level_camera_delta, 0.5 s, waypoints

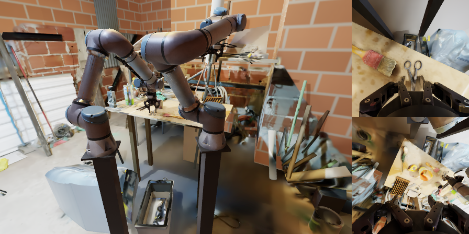R 227 102 1209, -6 88 48, -100 -3 -8, 87. L -199 514 1331, 0 100 0, -100 0 1, 48. Camera 1443, 0 39 92, 100 1 0

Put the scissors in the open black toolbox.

L499510499500500500499
